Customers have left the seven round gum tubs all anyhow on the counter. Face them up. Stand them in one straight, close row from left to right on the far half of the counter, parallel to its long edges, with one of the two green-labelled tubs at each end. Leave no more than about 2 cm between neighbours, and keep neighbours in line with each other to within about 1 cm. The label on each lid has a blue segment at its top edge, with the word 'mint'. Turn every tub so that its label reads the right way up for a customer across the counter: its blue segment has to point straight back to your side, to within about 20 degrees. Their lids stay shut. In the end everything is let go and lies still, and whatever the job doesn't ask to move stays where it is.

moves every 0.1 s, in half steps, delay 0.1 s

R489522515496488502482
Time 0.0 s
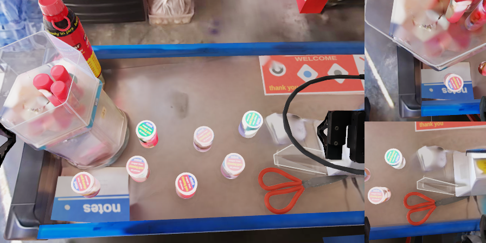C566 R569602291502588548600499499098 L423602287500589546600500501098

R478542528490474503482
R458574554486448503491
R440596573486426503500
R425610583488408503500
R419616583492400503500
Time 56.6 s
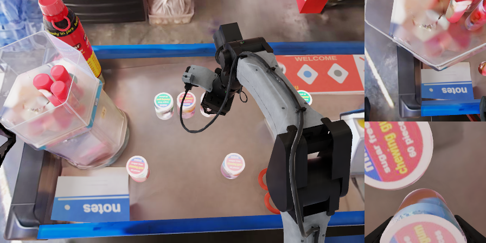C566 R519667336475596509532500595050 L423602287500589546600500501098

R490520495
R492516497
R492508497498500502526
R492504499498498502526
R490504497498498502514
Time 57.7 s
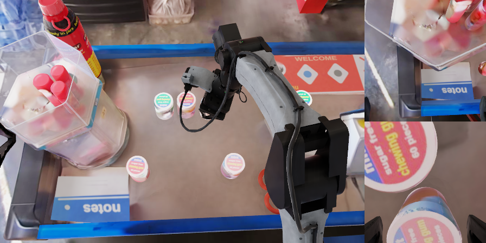C566 R519666336475597506532502595075 L423602287500589546600500501098

R453328486523482512505
R417352445521472514500
R386388409519464514500
R367432375509460513500
R366466367501462512500
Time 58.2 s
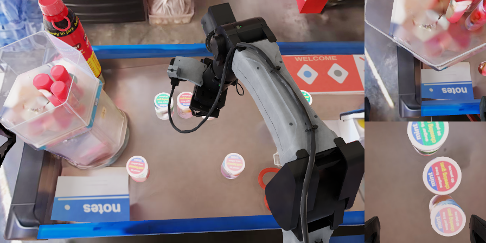C566 R510647329470595508522499598080 L423602287500589546600500501098

R372480368501462514500
R378478368503460516500
R389472377506464520500
R400468386506468520500
R424496414499478512500
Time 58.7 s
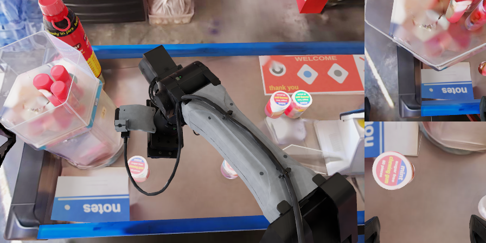C566 R482647300462593497490499599080 L423602287500589546600500501098

R445524439492486505500
R473526470494496501500
R491524489496500498500
R497518494
R497512494
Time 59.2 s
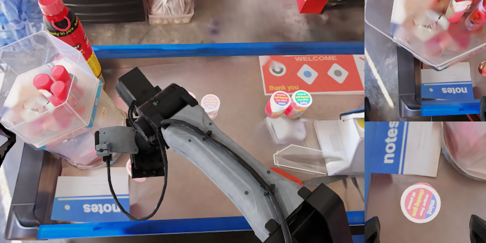C566 R474649292460591493481499598080 L423602287500589546600500501098

R497508494
R497508494
R497508494
R497508494
R497506494
R497508494
R497506494
R495504494
R496504496
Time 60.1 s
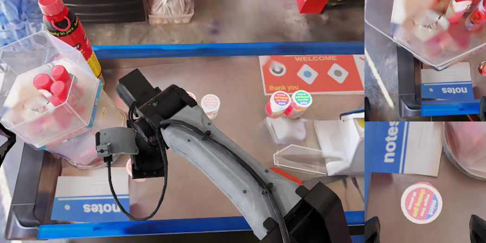C566 R474650292460592493482500598080 L423602287500589546600500501098

R496504496
R496504496
R496504496
R496504496
R496502496
R497502494
R498500496
R498500496
R498500496
R497500494
R497500494
R498500496
R498500496
R498500496
R491518493502500500500
R485536491502502500500
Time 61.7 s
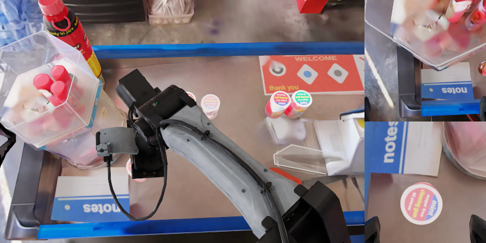C566 R474651292460591493483500598080 L423602287500589546600500501098

R487566485
R491584489
R501588490497502494500
R507578491497502492500
R506550495499502494500
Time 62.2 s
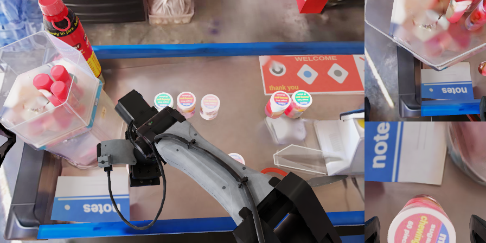C566 R471665291459591494483499599080 L423602287500589546600500501098

R504528498
R502514500500500498495
R502506500500500498495
R502504500502500498490
R502502500502500498490
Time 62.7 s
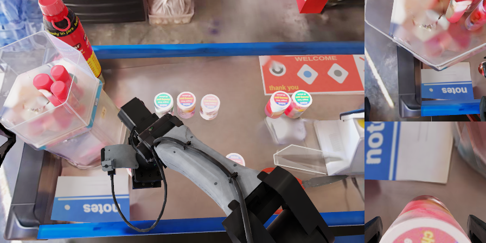C566 R471670290460592493484500599073 L423602287500589546600500501098

R502500500502500498490
R502500500502500498490
R497470506506500501490
R491440513511502507490
R513426509510512503490
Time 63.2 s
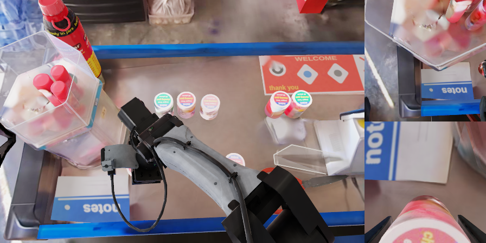C566 R471670291460592493484500599054 L423602287500589546600500501098

R533412509508522503490
R566394518510550503490
R592392522510576503495
R618406546506606499495
R624420566502624498495
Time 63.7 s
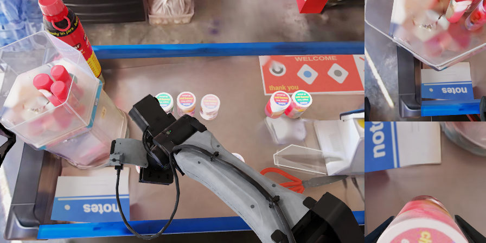C566 R481659290461592504507499600050 L423602287500589546600500501098

R618438588500634496505
R615452600495638494500
R619458600497640494500
R618452606506642497500
R623460598508644497500
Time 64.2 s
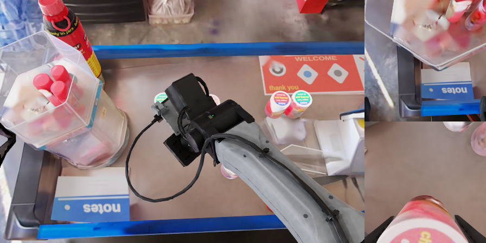C566 R503652305479594525577501563050 L423602287500589546600500501098

R630466589508644495500
R632472589512644497500
R634476591518644496500
R632486591520644494500
R630492589519644492500
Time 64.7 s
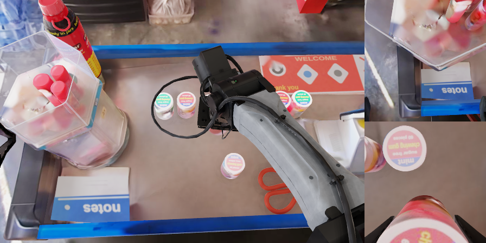C566 R526652320508595529598497481050 L423602287500589546600500501098

R622500588521638492500
R618504586525632490500
R599512572525610490500
R582518561523592488500
R557522535517562488500
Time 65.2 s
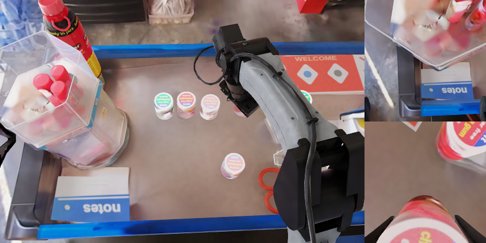C566 R545660334531594516555495417050 L423602287500589546600500501098

R542522522513540489500
R527508512509522491500
R519500510507510493500
R519494510507506493500
R519492506505504492500
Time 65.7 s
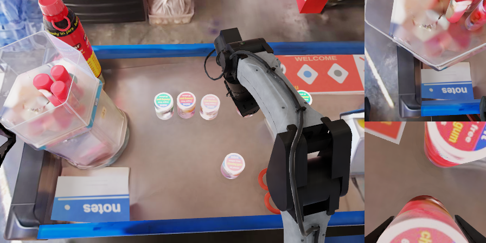C566 R548666336535593512538497408050 L423602287500589546600500501098

R520492502503504492500
R520490502503504492500
R520490504503502492500
R520490504503502492500
R520490504503502492500
R520490502503502492500
R520490502501502492500
R520490502501502492500
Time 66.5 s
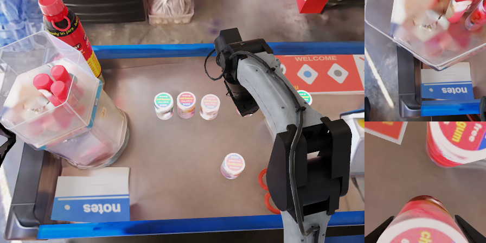C566 R548666336535593512537498407050 L423602287500589546600500501098

R520488504503502492500
R520488504503502492500
R520488504503502492500
R520488504503502492500
R520488504503502492500
R520488504503502492500
R520488504503502492500
R518488502501502492500
R516490503501502494500
R512492503
R510492503
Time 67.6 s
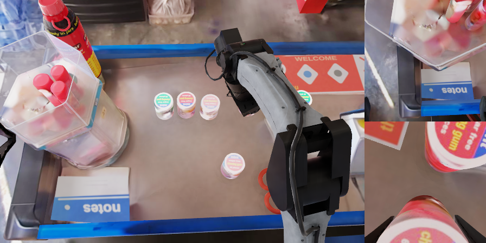C566 R549666337538592512537497407050 L423602287500589546600500501098

R508492501
R508492501
R508492501
R506492501
R518500502500500498500
R530506503498500496500
R532512501496500496500
R528518502494500497500
R516526501494498497500
